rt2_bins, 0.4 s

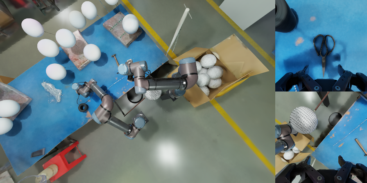R 405 -12 511, 1 -39 -92, 79 57 -23, 87. L 731 599 67, 0 0 -100, 99 -14 0, 88. Camera 134 157 1486, 12 -5 -99, -61 -79 -4

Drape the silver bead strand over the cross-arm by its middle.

0 171 183 52 146 121 94 0 128 128 128 128 128 128 0
